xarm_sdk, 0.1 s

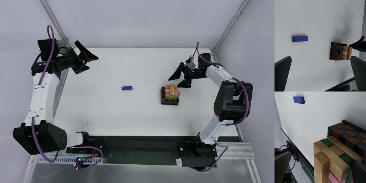R 375 -200 115, 27 71 -65, -8 -65 -75, 92. L 366 264 299, 75 -42 -51, 11 -68 72, 92. Camera -103 13 852, 48 2 -88, 2 -100 -1
right.set_servo_cartesian([374.8, -199.9, 115.0, -130.6, -7.0, -14.9])
right.set_gripper_position(850)
left.set_servo_cartesian([366.4, 264.2, 299.1, 125.4, -27.8, 42.3])
left.set_gripper_position(850)

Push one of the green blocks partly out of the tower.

right.set_servo_cartesian([355.5, -197.2, 112.6, -131.7, -1.5, -14.7])
left.set_servo_cartesian([366.4, 264.1, 299.3, 125.4, -27.9, 42.3])
